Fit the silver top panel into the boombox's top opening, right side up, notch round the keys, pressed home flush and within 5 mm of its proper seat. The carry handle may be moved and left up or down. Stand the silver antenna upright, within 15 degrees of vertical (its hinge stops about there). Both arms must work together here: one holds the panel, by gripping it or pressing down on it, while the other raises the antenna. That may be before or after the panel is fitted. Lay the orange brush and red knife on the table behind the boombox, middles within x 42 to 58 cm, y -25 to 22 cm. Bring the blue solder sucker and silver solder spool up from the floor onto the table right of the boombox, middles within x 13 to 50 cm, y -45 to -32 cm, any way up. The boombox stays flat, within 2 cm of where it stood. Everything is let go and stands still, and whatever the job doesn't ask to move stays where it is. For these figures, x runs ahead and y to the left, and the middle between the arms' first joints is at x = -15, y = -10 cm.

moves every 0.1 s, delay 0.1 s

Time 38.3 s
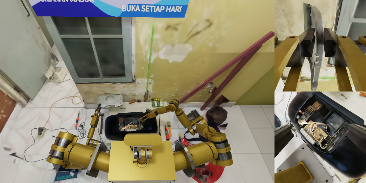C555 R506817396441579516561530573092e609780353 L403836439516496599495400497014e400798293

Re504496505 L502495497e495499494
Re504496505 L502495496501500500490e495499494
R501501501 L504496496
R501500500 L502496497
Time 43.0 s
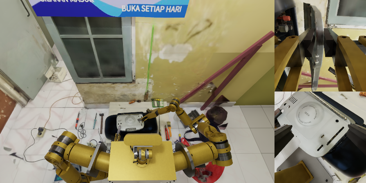C555 R506816395441579516561530573092e613779356 L459836378516495599493400496015e402789269

L505523511496502498490e505506518
L503510507e504504511
L501501503
hold
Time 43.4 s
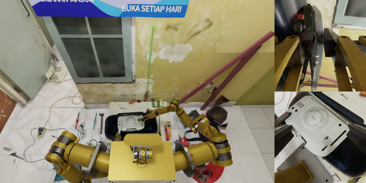C555 R506816395441579516561530573092e613779356 L460842380518499598491400501015e403791273

hold
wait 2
L500503502
L500505503
L500504503
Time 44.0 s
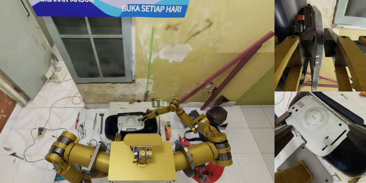C555 R506816395441579516561530573092e613779356 L459843381518499598491400501014e403791273

L500504503
L500504503e502503512
L501503503e501503513
L502501503
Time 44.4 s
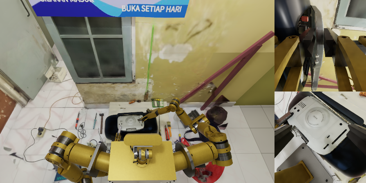C555 R506816395441579516561530573092e613779356 L459845382517499598491400501014e404792276

L501502502
L500502502
L500500503
L501500503e501502509
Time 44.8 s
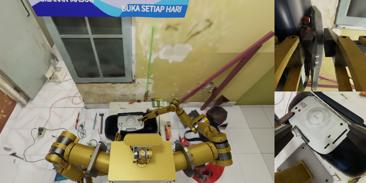C555 R506816395441579516561530573092e613779356 L459846383518499598491400501014e404792279

L500501502e501502510
L501500503
L501500503
L500500502
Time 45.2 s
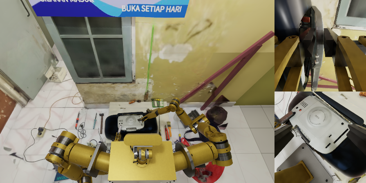C555 R506816395441579516561530573092e613779356 L459846384518499598491400501014e404793281

L500500502
L500500503e503502509
L500501503e503502510
L501500503e504501509
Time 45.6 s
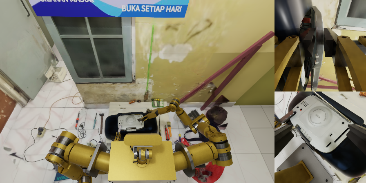C555 R506816395441579516561530573092e613779356 L459847385517499598491400501014e404793282

L501500503
Le505500505
Le505500503
Le505500503
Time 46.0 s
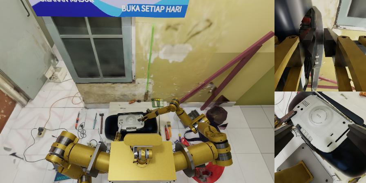C555 R506816395441579516561530573092e613779356 L459847386518499598491400501014e403793284

Le505500503
Le505500502
Le505500502
Le505500503
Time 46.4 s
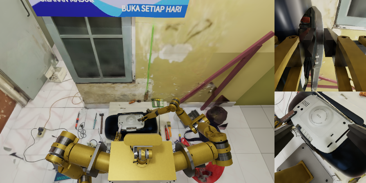C555 R506816395441579516561530573092e613779356 L460847386518499598491400500014e403794284

Le505500503
Le505500502
Le505500502
Le505500502
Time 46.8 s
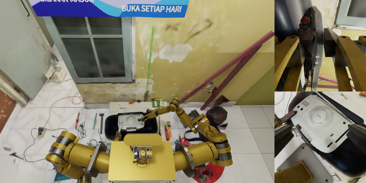C555 R506816395441579516561530573092e613779356 L460847386518499598491400500014e403794284

Le505500502
Le505500502
Le505500503
L500499500498500503514e488500494
L500497500495500506500e476499487
L498497500493500507512
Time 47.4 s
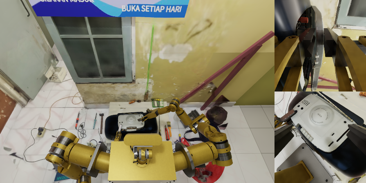C555 R506816395441579516561530573092e613779356 L460845387518501598494400502019e401793282

L496498499492500507500
L496499497495499504500
L496500495
L499501496
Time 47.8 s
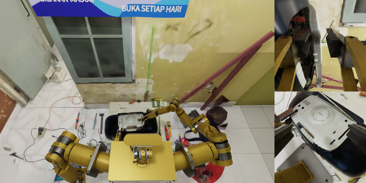C555 R506816395441579516561530573092e613779356 L460844386518510598501400510026e393793277

L499501496e495501503
L499501496e494501504
L500500497
L500500498499500500500
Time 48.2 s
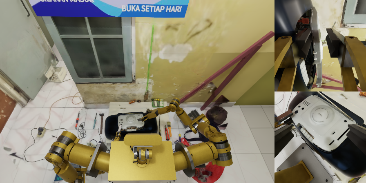C555 R506816395441579516561530573092e613779356 L459845384517511598501401511026e392792277

L500500498
L499500497
L499501497
L499501497
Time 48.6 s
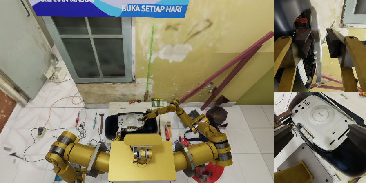C555 R506816395441579516561530573092e613779356 L460844384517511598501401511026e392792277

L500501497
L500501497499500501500e495501503
L500501497e494501504
hold
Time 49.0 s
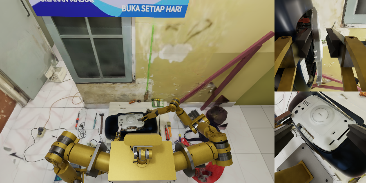C555 R506816395441579516561530573092e613779356 L459845382517513598502401512026e391792276

L500500499
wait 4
L500501499
L500502499
L500503499
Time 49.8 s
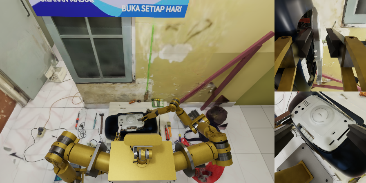C555 R506816395441579516561530573092e613779356 L459845382517513598502401512026e391792277

L500503500
L500502500
L500502500
L500502500
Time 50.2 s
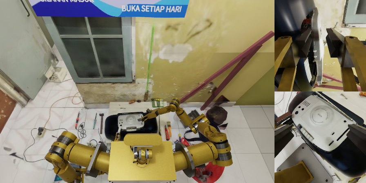C555 R506816395441579516561530573092e613779356 L458847381517513598502401513026e391793277

L500502500
L500502499
L501502499e500502507
L501502500e500502508
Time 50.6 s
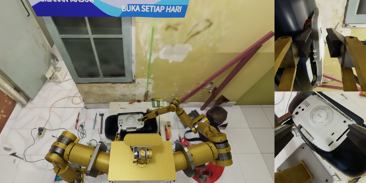C555 R506816395441579516561530573092e613779356 L459848381517513598502401513026e391793278

hold
hold
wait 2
L499502498
L499504496
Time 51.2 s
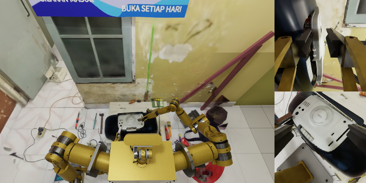C555 R506816395441579516561530573092e613779356 L459848381517513598502401512026e391793279

L499503491
L498501487
L498501485
L498501488
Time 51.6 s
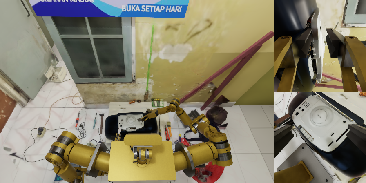C555 R506816395441579516561530573092e613779356 L458848378517512598502401511026e391793278

L498496490
L497491491
L496490491
L495490492e488498496
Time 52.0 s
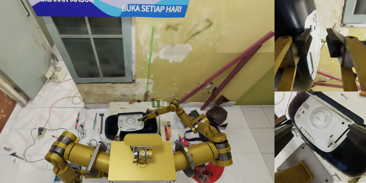C555 R506816395441579516561530573092e613779356 L457845374517512598502401512026e389792275

L496489492e488498496
L497489492
L496489491
L496490492
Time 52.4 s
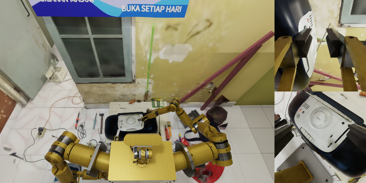C555 R506816395441579516561530573092e613779356 L456841371517512598502401512026e385791273

L497495495
L499499498
hold
hold
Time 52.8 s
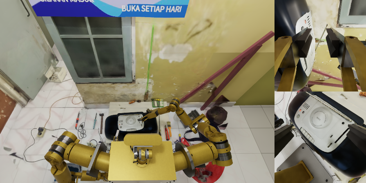C555 R506816395441579516561530573092e613779356 L455838370517512598502401512026e383790272

L501499503501501501500e499502505
L504496514502501503500e498506516
L507493527503502506500e497510531
L512488538504503509500e495512546
L516486543504505513500e494511556
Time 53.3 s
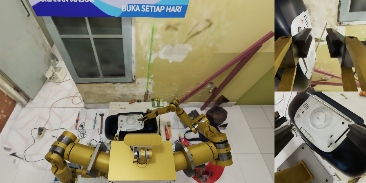C555 R506816395441579516561530573092e613779356 L457838376518512598509401510026e382792280

L518486545504506515500e493508563
L517488542503507517500e493503566
L515491538503509519500e492497565
L511494532502509519500e492493560
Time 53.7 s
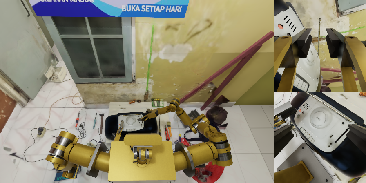C555 R506816395441579516561530573092e613779356 L464835392524514596534406505026e380795304

L506497526502507518500e494491551
L503497520502506514500e496491538
L501498513501504508500e496493523
L499498506501501503500e499497509
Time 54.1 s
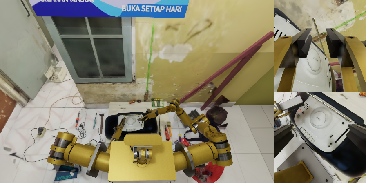C555 R506816395441579516561530573092e613779356 L466834400530519594555417500026e377792322

L500499502
hold
hold
hold
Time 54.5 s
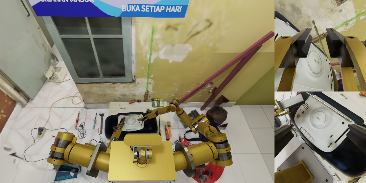C555 R506816395441579516561530573092e612779356 L466834401530519594557418499026e377791324

hold
R500500500499500500460 L502502505
R500500500499500500460 L504504509
R499500500500500500460 L504504510
R500500500500500500460 L504504509
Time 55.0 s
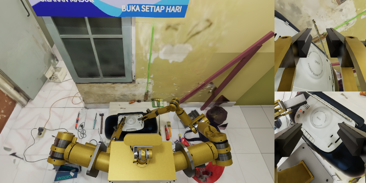C555 R506816395441579516561531573056e612778356 L467836403530519593557418499026e378791325

R500500500500500500460 L503504509
R500500500500500500466 L503503508
R500500500500500500485 L503503507
L503503506
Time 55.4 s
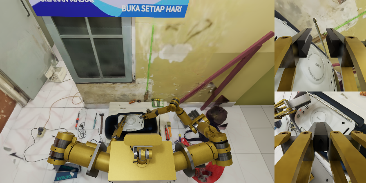C555 R506816395441579516561531573000e613778356 L468837407530519593557418499026e380791326

L502501504
Re503496504 L501500504
Re503496505 L501501505
L501501506
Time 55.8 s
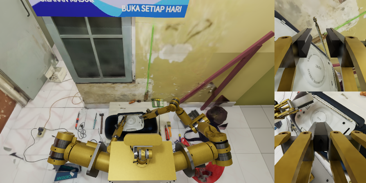C555 R506816395441579516561531573000e613778356 L469838408530519593557418499026e381791327

L501500505
L501500504
L501500504
L501500503
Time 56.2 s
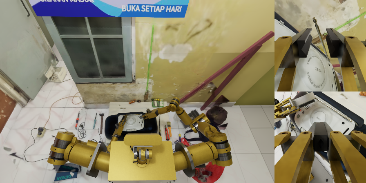C555 R506816395441579516561531573000e613778357 L470838410530519594557418499026e381791328

L501500503
L501501503
L501501503
L501500503
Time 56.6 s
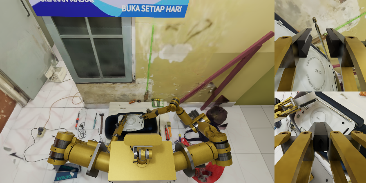C555 R506816395441579516561530573000e614778357 L470839411530519594557418499026e382791329

Re503496504 L501500502
Re503496505 L501500502
L501500502
L500500503
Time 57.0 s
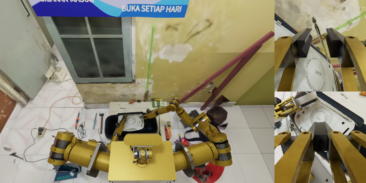C555 R506816395441579516561531573000e614777358 L471839412530519594557418499026e382791329

L500500503
L501501503
L501501503
hold
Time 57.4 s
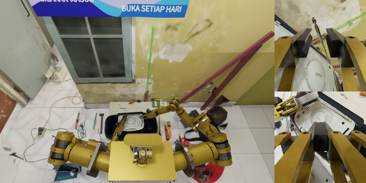C555 R506816395441579516561530573000e614777358 L471839413530519594557418499026e383791329

hold
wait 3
R495501498498501501500e498502497
R484504493495504506500e496510488
R472507488490508513500e496521474
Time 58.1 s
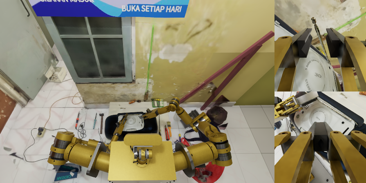C555 R505816396440579516562533571000e614778356 L471839414530519594557418499026e383791330

R465512484485513518500e495529460
R464516486482518520500e493532448
R470521490479522521500e492532438
R482527496477526521500e493529431
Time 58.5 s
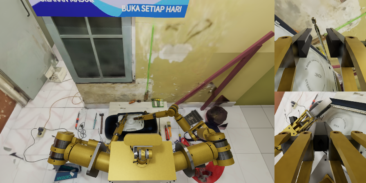C555 R491820393424563517562562548000e612788340 L471839414530519594557418499026e383791330

R497535502477529519500e495523428
R512543504478529515500e495516429
R524549503480528511500e496509434
R530548501484525508500e497504442
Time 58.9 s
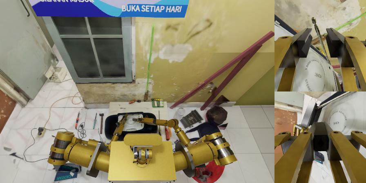C555 R491833396420550533553585500000e610797314 L471839414530519594557418499026e383791330

R528541497488519505500e498501455
R519527495492512502500e498499473
R508511496496505501500e499499489
R501502499
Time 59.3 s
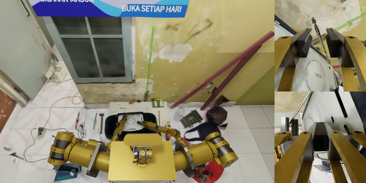C555 R501847395426551544544586475000e610797297 L471839414530519594557418499026e383791330

hold
hold
hold
R500500500500500500540
R500500500500500500540
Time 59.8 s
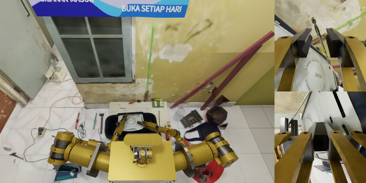C555 R501847395426551544544586474003e609797297 L471839414530519594557418499026e383791330

R500500500500500500537
R500500500500500500518
R501503499500499499508
R501503499500499499506
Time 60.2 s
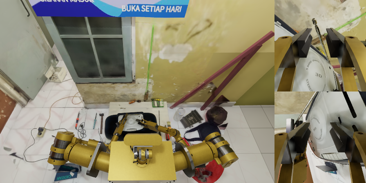C555 R499844397425549545542587475038e609797297 L471839414530519594557418499026e383791330

R502503499500500499506
R502503498500500499505
R501503499500500499505
R501503499500500500505
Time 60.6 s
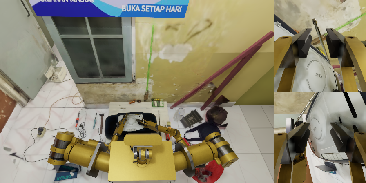C555 R499844397425549545542587475039e609797297 L471839414530519594557418499026e383791330

R501503498500500500505
R502504498
R501503499
R501503499
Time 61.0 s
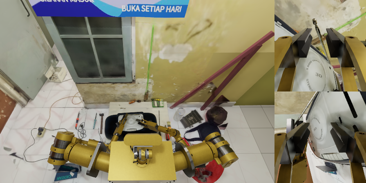C555 R499844397425548545541588475040e609797297 L471839414530519594557418499026e383791330

R501504498
R501503498
R502503499
R502503499
R501504498
R501504498
R501503499
R501503499 L503495501502502504500
R501503498 L506489501503503507500
R502503498 L506487502504503506500
R501503499 L506487502504504506500
R501504499 L504492502503502504500
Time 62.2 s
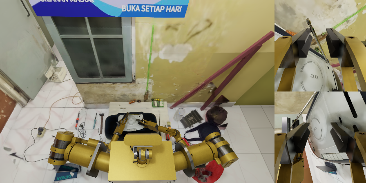C555 R499844397425548545542588475040e609797297 L473835414532518593563423493026e383790332

R501503498 L504492502503502503500
R501503498 L506491501504503506500
R501504498 L508488502504503506500
R501503499 L508487503504503506500
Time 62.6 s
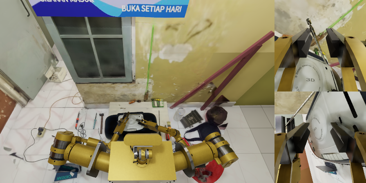C555 R499844397425548545542588475040e609797297 L476831415534515593569429486026e382789333

R501503499 L504492502503502504500
R501503498 L505493502503502503500
R501503498 L508491502503503505500
R501503499 L509489502504504506500
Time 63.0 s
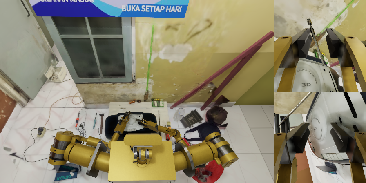C555 R499844397425548545542588475040e609797297 L478827416537513592573434481026e383788336

R502504499 L509488503505503506500
R501504498 L506492503503502504500
R501503498 L507493502503502504500
R501503498 L509492502504503505500
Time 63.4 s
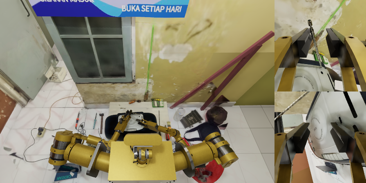C555 R499844397425548545541588475040e609797297 L481823417539511591577441474026e383787338

R501504499 L511491503504503505500
R501504498 L511490503504503505500
R501503498 L510491502503502504500
R502503499 L510493503503502505500
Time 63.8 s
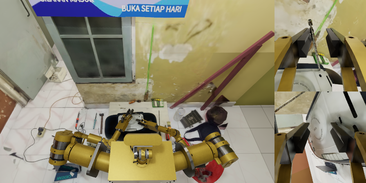C555 R499844397425548545541588475040e609797297 L485820418542510590580449468026e384786341

R502504499 L512493503503503505500
R501504498 L513492503503503505500
R501503498 L513492503503503505500
R501503499 L513491503503503505500
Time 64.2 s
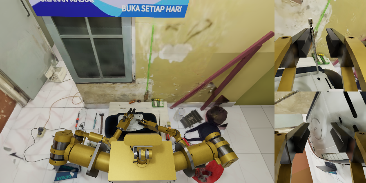C555 R499844397425548545541588475040e609797297 L490818419545509589582457463026e386784344

R501503498 L508494502502502503500
R501503498 L509495502502502502500
R501504499 L512496502503502504500
R501504499 L514495503503503505500
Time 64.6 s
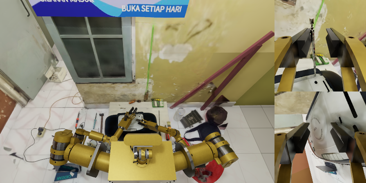C555 R499844397425548545542588475040e609797297 L494815420547509588583462459026e387783346

R501503498 L514495503503503505500
R502503498 L513494504503503504500
R502503498 L512495502502502503500
R501503499 L512496503502502504500
